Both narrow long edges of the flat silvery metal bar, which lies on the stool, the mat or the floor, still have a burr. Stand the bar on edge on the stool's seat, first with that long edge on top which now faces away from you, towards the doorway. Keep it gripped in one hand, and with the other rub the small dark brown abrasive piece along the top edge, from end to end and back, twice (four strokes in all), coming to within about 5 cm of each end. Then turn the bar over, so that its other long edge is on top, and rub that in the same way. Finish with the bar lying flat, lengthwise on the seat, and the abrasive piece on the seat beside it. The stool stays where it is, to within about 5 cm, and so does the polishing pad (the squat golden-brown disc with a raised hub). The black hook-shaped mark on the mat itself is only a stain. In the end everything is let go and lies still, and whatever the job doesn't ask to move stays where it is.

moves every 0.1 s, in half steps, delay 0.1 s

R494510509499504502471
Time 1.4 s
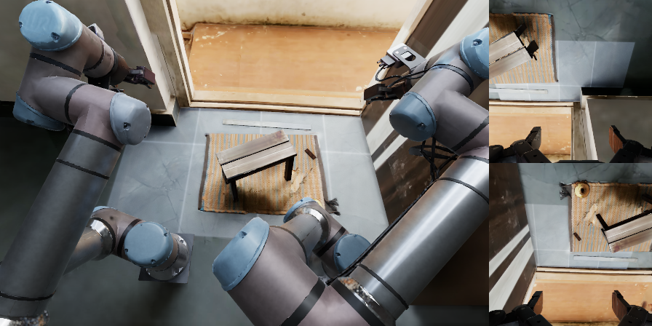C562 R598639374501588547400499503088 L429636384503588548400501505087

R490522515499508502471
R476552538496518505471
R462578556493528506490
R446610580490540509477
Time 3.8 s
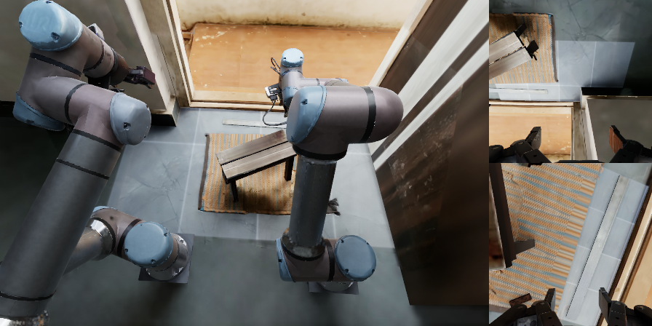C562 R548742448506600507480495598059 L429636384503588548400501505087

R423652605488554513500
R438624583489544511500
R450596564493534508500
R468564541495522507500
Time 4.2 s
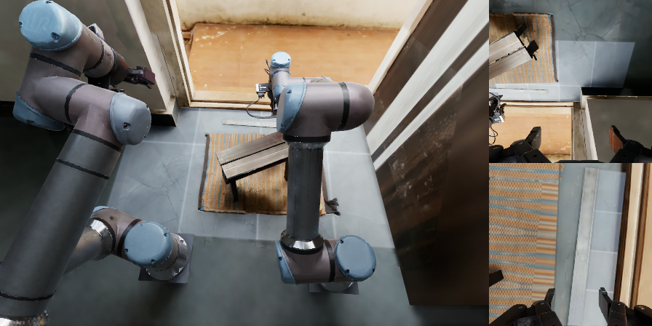C562 R540759460501600501501499600059 L429636384503588548400501505087

R479540524497514503500
R488522513499508502500
R493512506
R497506503
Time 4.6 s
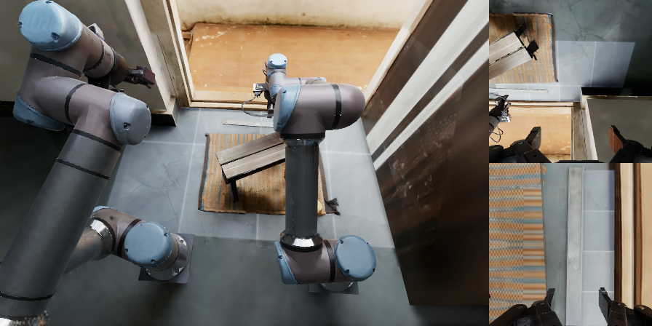C562 R537763463500600500507500600059 L429636384503588548400501505087

R497504503
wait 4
R500508500
R500516500
R500538500
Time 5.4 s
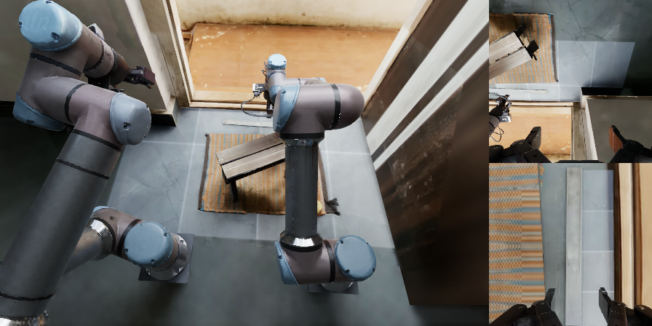C562 R537764463500600500508500600059 L429636384503588548400501505087

R498558499
R498578499
R496592499
R497598497
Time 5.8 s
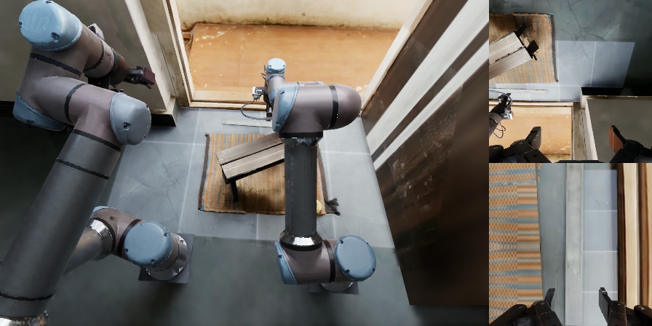C562 R537771463500600500508500600059 L429636384503588548400501505087

R497600497
R499592497
R499582497
R500564500
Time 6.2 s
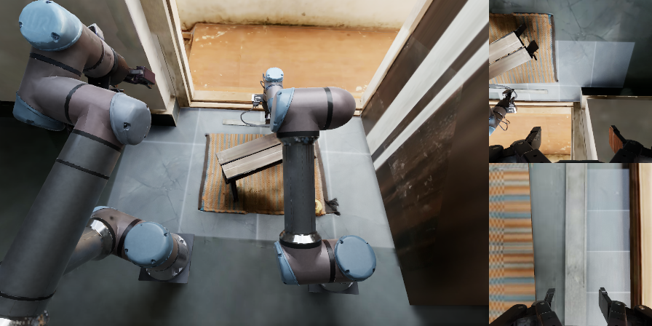C562 R537783463500600500508500600059 L429636384503588548400501505087

R500550500
R500534500
R500522500
R500514500498500499460
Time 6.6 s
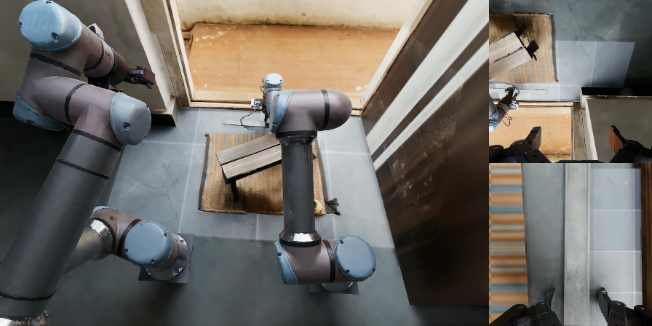C562 R537789463500600500508500600059 L429636384503588548400501505087

R500508500498500499460
R500500500500500500460
hold
R501496498500500500460
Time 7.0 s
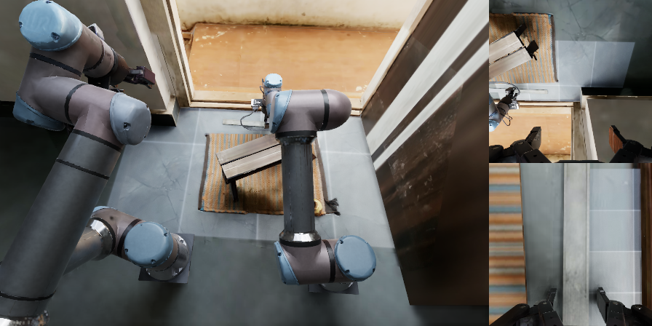C562 R536788463500600501508499600038 L429636384503588548400501505087

R502492490500500500463
R502486484498500499467
R502476484498500499467
R503466488498500499467
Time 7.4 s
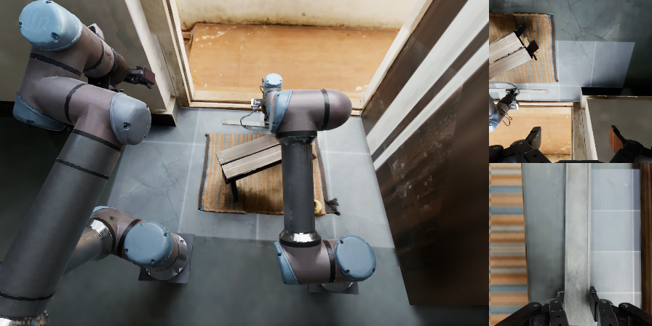C562 R536788462500600500508500600034 L429636384503588548400501505087

R502468494
R501472498
R500480500
R502486501
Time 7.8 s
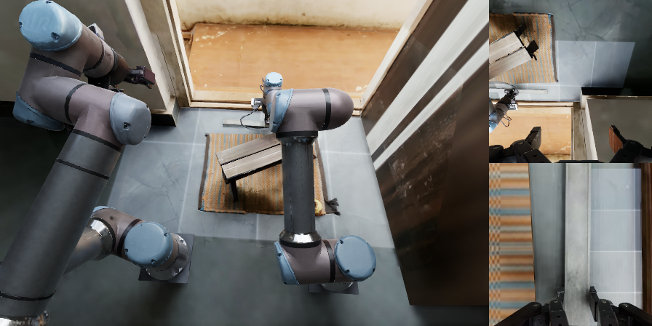C562 R536785461500600500508500600034 L429636384503588548400501505087

R502488501
R502490501
R502490501
R502482501
R502474501
R497450490502498501490
R493430480502496501490
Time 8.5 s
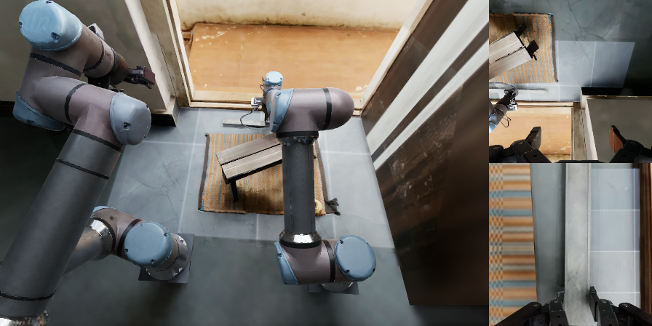C562 R536783461500600500508500600034 L429636384503588548400501505087

R484400455502488501490
R474376431500482500490
R463356405500476500490
R457342383500472500490
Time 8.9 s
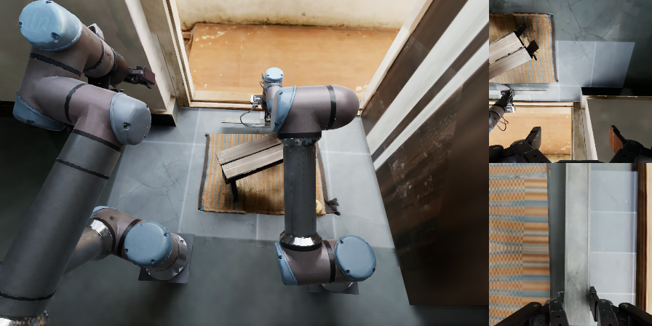C562 R534771455500600500502500600034 L429636384503588548400501505087

R452334368500468500490
R450330361500466500490
R448330356500466500490
R447330353500464500490
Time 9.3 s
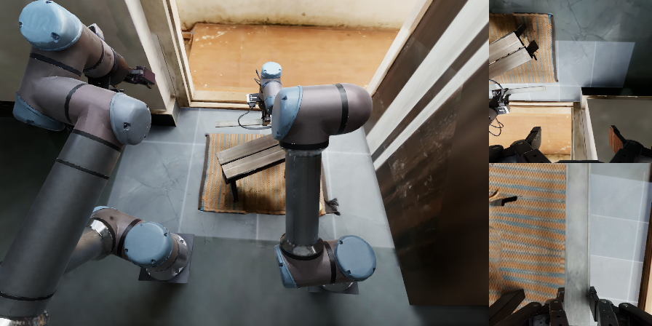C562 R528752440500600500489500599034 L429636384503588548400501505087

R445342348500464500490
R443354341500462500490
R439384331500460500490
R435412319500456500490
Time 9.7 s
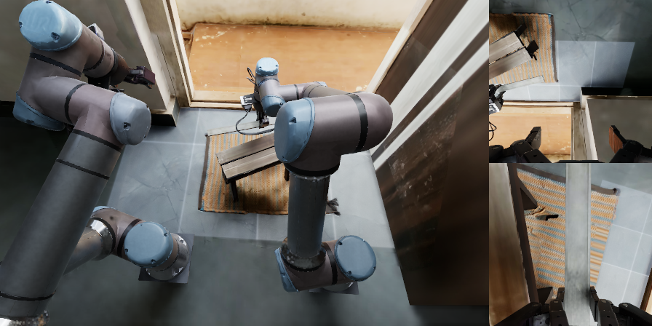C562 R522733422500600500474500597034 L429636384503588548400501505087

R434450316500456500490
R433478313500454500490
R442506339500460500490
R451526364502466501490
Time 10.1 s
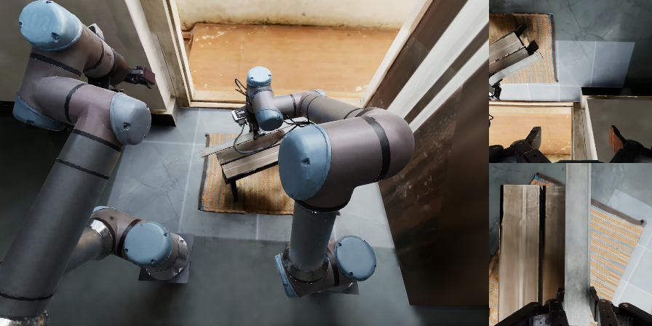C562 R513727400500600500457500590034 L429636384503588548400501505087

R467540405502476501490
R479548440502486501490
R488544465500492500490
R494538483
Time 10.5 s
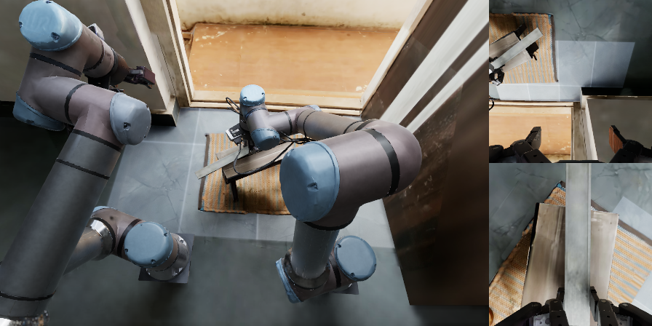C562 R510732389500600501449499586034 L429636384503588548400501505087

R497528490
R500520496
R499512497500500500515
R501508498500500500515
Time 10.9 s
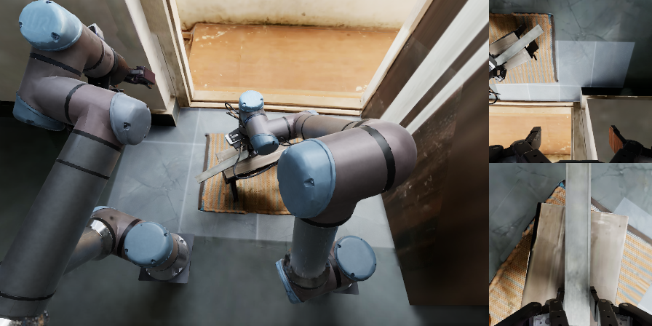C562 R509735388500600500448500585034 L429636384503588548400501505087

R501504498500500500515
R501502498500500500515
R501502498500500500515
hold
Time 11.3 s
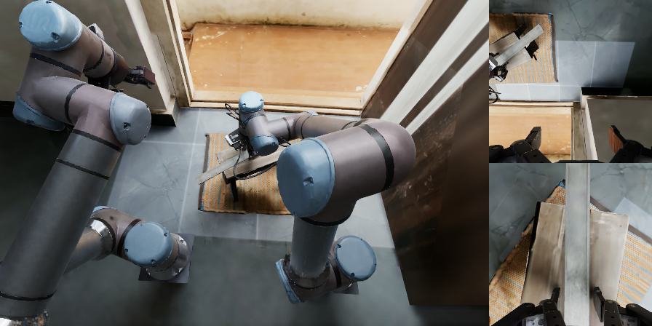C562 R509736388500600500448499585049 L429636384503588548400501505087

hold
hold
R501494498 L501512496494504498460
R501486498 L505524493486506497460
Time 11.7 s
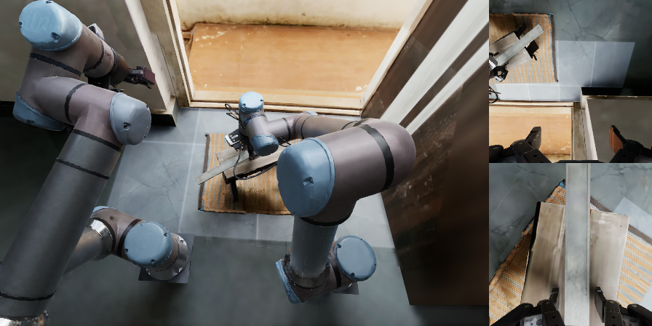C562 R509736388500600500448499585049 L429636384503588548400501505087

R506468500 L509554482472514489460
R509452504500504500500 L515582474457520483490
R535442514500514500500 L521614463442528468460
R562438523500524500500 L527640455430534454460
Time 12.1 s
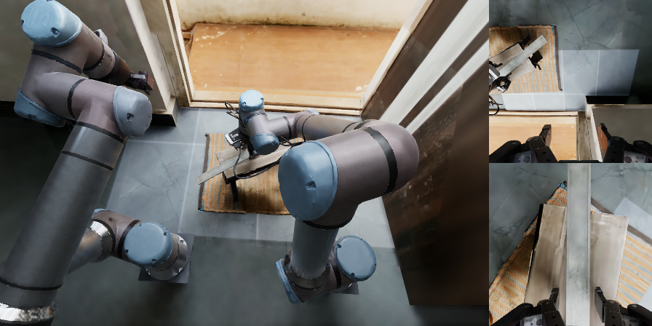C562 R510732388500600500449500586049 L431643382510593535401507511050

R603448538500540500500 L531652450427536440472
R638460549500554500500 L532656448425536429475
R668472559500566500500 L532650448432534418480
R687482565500574500500 L531644450435532411492
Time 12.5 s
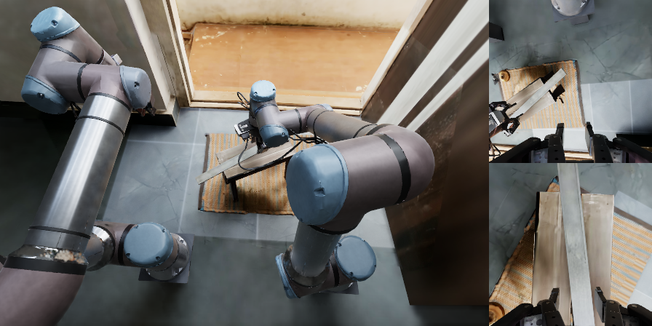C562 R523727393500600500464500593049 L434662376536593502408535520023

R699490568500578500500 L529634456445526402500
R706494568500580500500 L527626459453520397500
R702510566500582500500 L526620463466508391500
R694524565500582500500 L525616465476498389500
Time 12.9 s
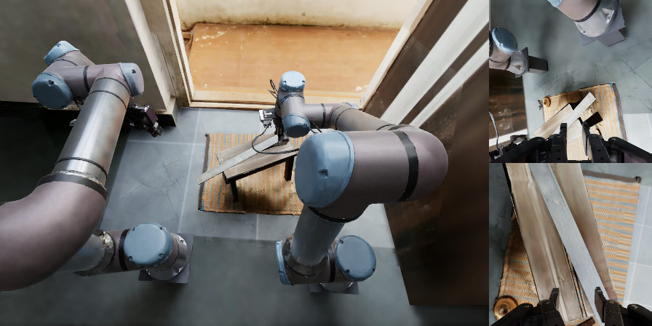C562 R546726401500600500496500600049 L438679370568569475433572516022

R676560560500582500500 L524616469487482389500
R661590556500582500500 L523616470494468392500
R640626548500582500500 L523622470500448405500
R625654542500582500500 L523630470501432416500
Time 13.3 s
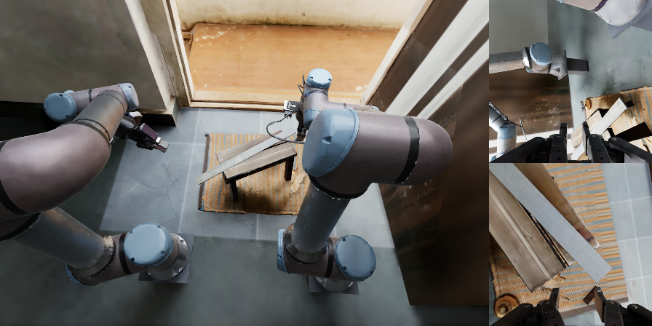C562 R567733408500600500530500595049 L441693366593529478472596508022

R614672538500582500500 L524642469502414436500
R607684535500582500500 L522654466500404452500
R598676531500576500500 L521654463497402471500
R588664529500570500500 L519650464496406483500
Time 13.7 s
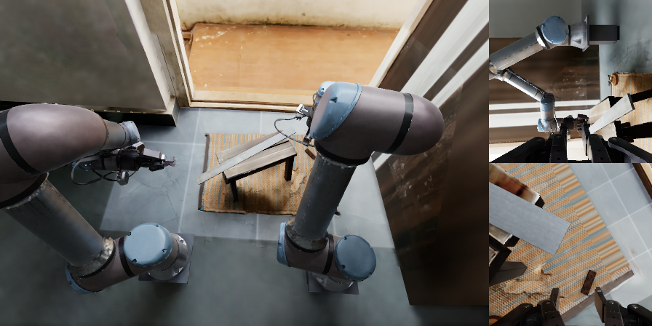C562 R580754413500600500561500580049 L444710362599503512497600503022

R572630525500556500500 L515624467495424491500
R555602518500544500500 L511598472495442496500
R539566511500530500500 L507562481496462499500
R523540507500518500500 L504538489498478499500
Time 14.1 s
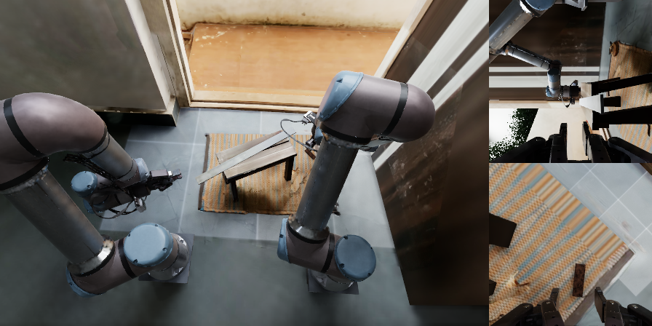C562 R588769416500600500577500564049 L446725359591500542500600501022

R514520503500510500500 L502520494498488499500
R507510503 L501510496
R506504502 L501504498
R504502501
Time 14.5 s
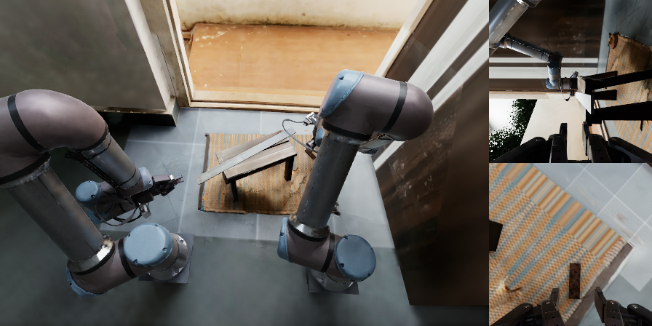C562 R590772416500600500579500561049 L446727358589500546500600500022

hold
hold
hold
hold
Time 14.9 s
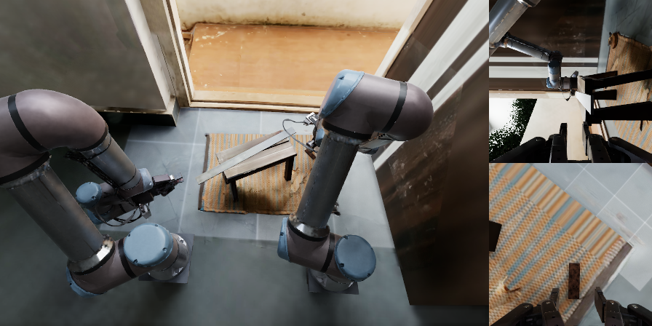C562 R590772416500600500580500561049 L446727358589500546500600500022

hold
hold
hold
R500508500 L505504498
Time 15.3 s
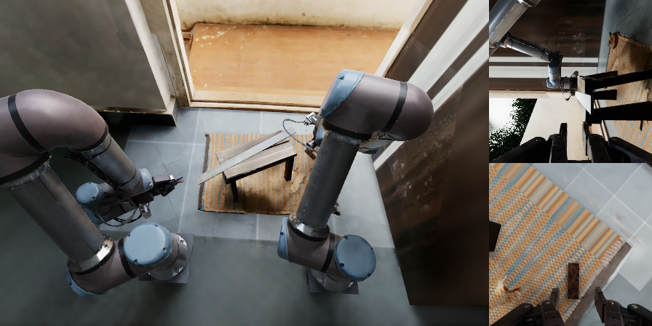C562 R590772416500600500580500560049 L446727358589500546500600500022

R498518499 L510508497
R496540499 L522518494500496500500
R496560499 L532528491500494500500
R496570499 L543536489500492500500
R494574498 L550540488500490500500
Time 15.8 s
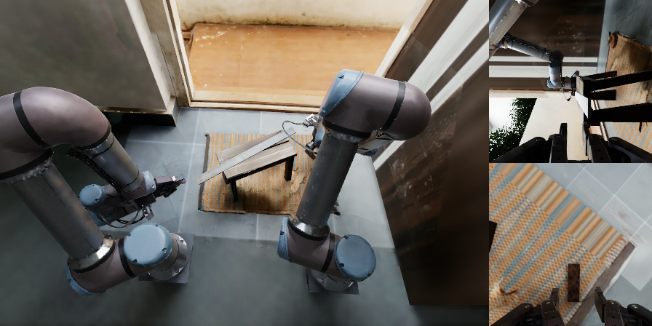C562 R590777416500600500580500560049 L449730357588500548500600500022

R496564499 L554538494500490500500
R496554499 L556534499500492500500
R496538499 L557524508
R496526500 L558514517
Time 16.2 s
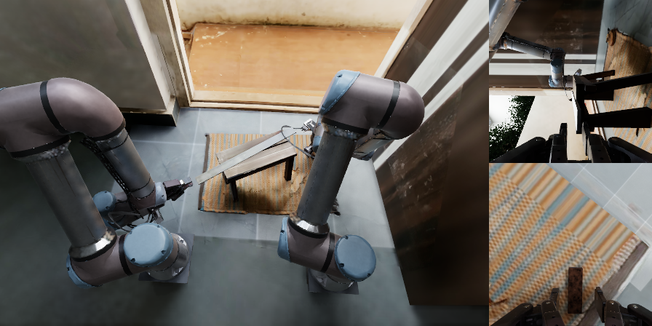C562 R590785416500600500580500560049 L456734357586500551500600500022

R497516501500500500460 L556508522
R497508501500500500460 L552504525
R497504501500500500460 L542502524
L535500521
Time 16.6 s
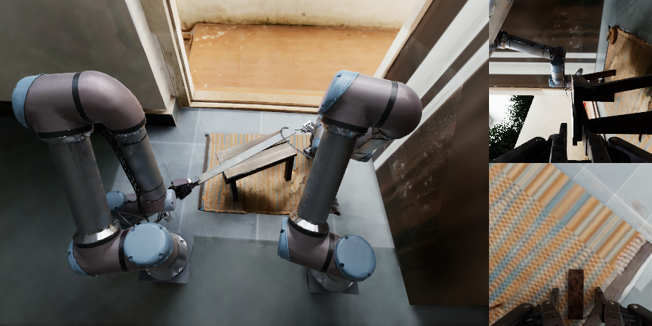C562 R590786416500600500580500560041 L462735360586500552500600500022

R498502499500500500460 L524500514500500500478
R498500499500500500474 L516500509500500500478
R496502499500500500481 L509500504500500500478
R496502499500500500482 L506500502
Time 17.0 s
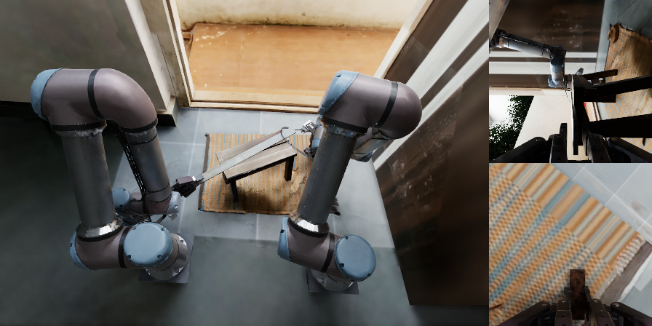C562 R590786416500600500580500560018 L465735361586500552500600500013

R496502499500500500483 L502500501500500500487
L502500501502500501492
R497502497 L500500500502500501492
R497502497 L500500500502500501492
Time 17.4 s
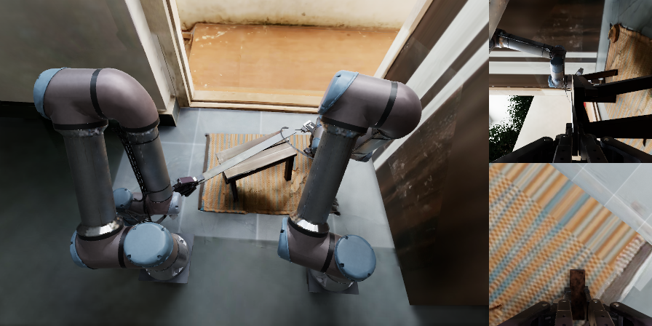C562 R590787416500600501580500560018 L465735361586500552500600500008

R497500497
R497500497
R497502497
R497502497
R497502497
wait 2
R497494497
R497486497
R494462498499490502490
R492436499500482500490
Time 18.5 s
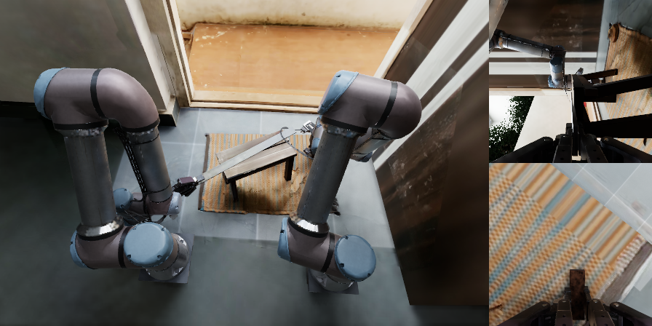C562 R589786416500600500580500560018 L465735361586500552500600501008

R488396504500460500490
R481366503500440500490
R473336504500414500490
R464314503500392500490
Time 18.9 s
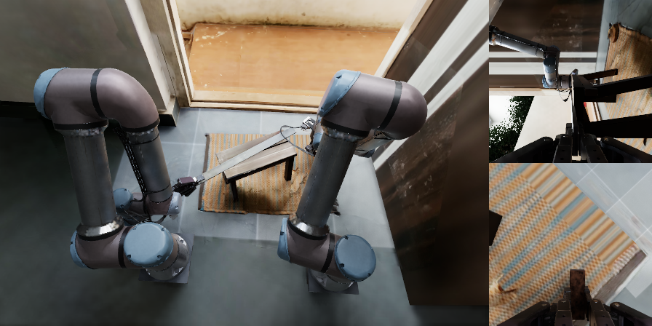C562 R588774416500600500568500574018 L465735361586500552500600501008

R455302504500378500490
R448296505500368500490
R434296508502364501490 L500496500
R423300508502362501490 L500492500
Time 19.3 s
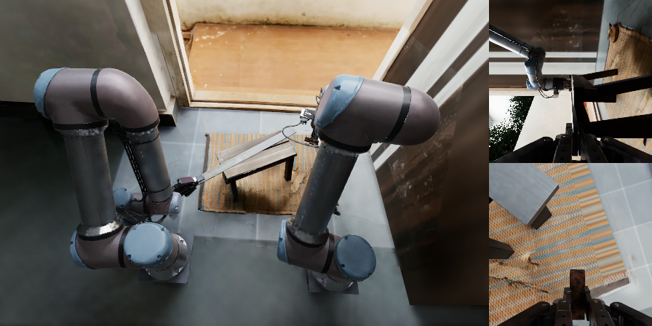C562 R582750417500600499522501597018 L465735361586500552500600501008

R416318509502372501490 L509484506
R413338508503382499490 L517478511
R426372507503406499490 L540478525
R439400506503426499490 L559480537
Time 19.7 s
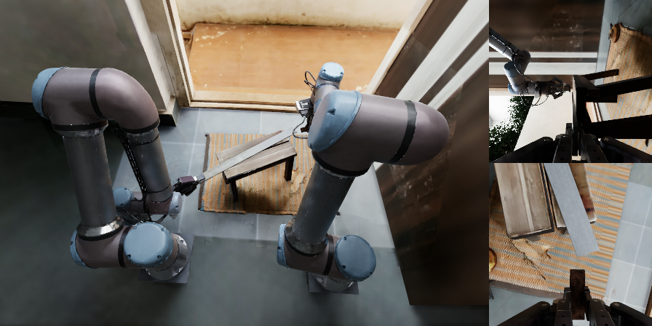C562 R572730418500600500470500596018 L467733362586500552500600501008

R459434505500452500490 L569486543515498510492
R475458503500470500490 L573492544529498518492
R488476504500484500490 L559494535560498537492
R495486502500492500490 L544496524585498552492
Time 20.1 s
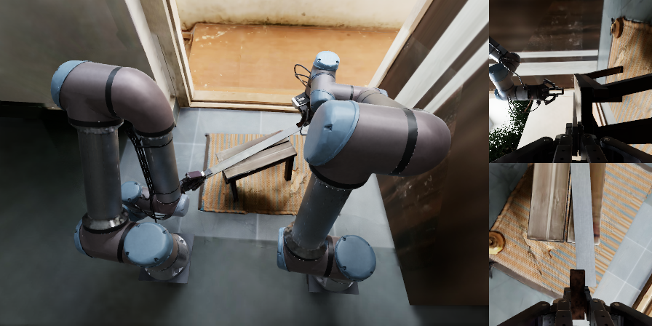C562 R568723418500600500452500588018 L475732367585500552495600508008

R497490501 L526498515609498568492
R499492502 L514498508625498576492
R499494502 L507498505633500582492
R499494502 L503498503638500586492
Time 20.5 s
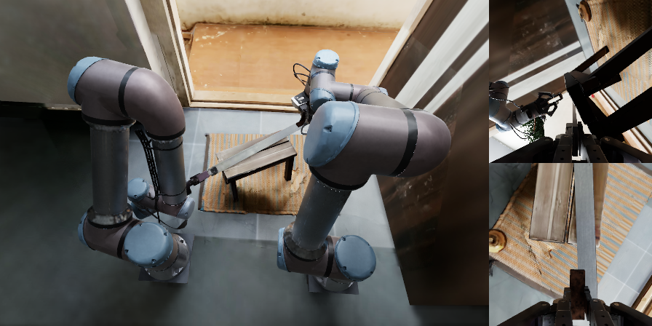C562 R567722418500600499451500587018 L478732369585500552469581551008

R499494502 L501498503635500583492
R499496502 L499498502629500580492
R499496502 L499498502607500565492
R499496502 L499498502585500552492
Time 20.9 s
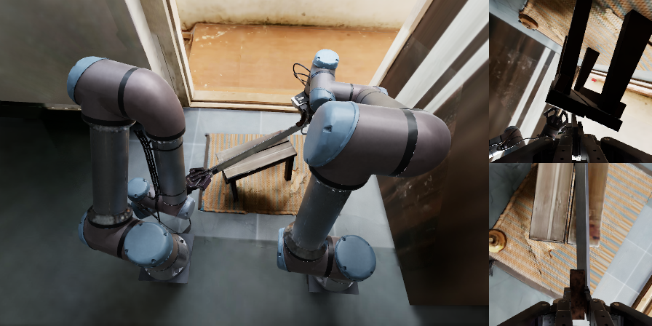C562 R567722418500600499451500587019 L478732369585500552450528582008

R500496500 L499498502556500533492
R502496501 L499498502533500520492
R502496501 L499500502517498511492
L499500502509498506492
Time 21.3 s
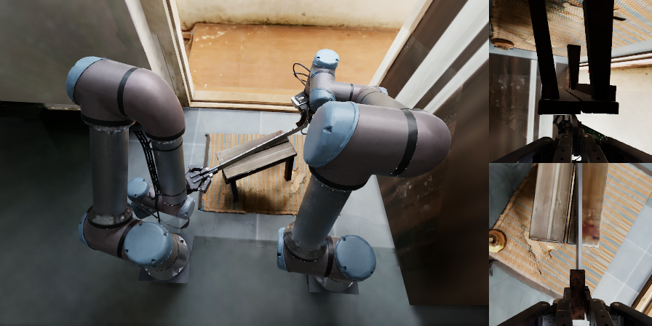C562 R567722418500600500451500587019 L478732369585500552448502585008

hold
hold
hold
hold
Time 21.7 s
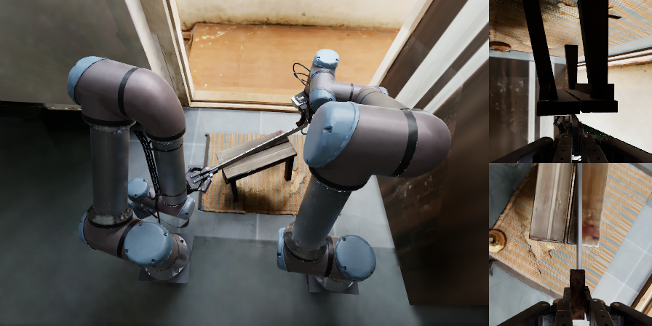C562 R567722418500600500451500587019 L478732369585500552448500585008

hold
R498508506493500512490
R494518510486498524490
R492528510478498539490
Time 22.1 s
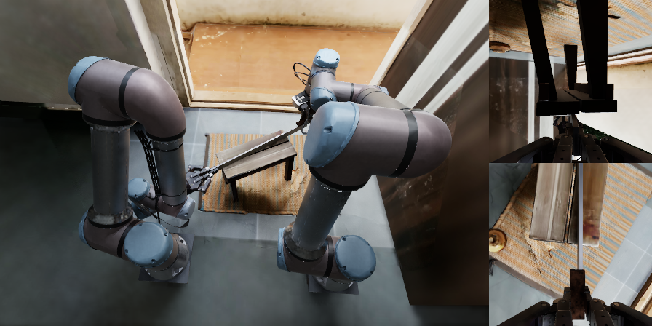C562 R567721419497600499451500587019 L478732369585500553447500585008

R491536507471498551490
R490534503472498549490
R490528498476500544490
R475518488481500536490
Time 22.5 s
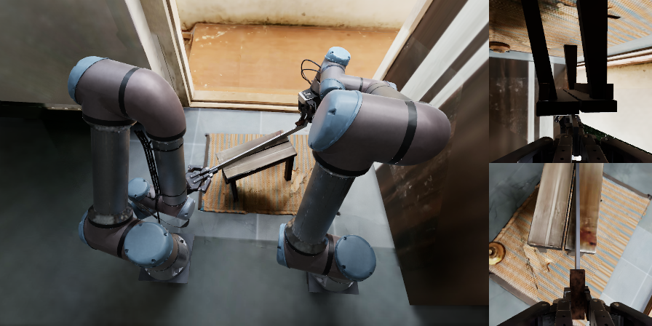C562 R566725419478597487450500587019 L478732369585500553447500585008

R460512477485500526490
R421508455487500521490
R386504435489500517490
R350504413490500515490
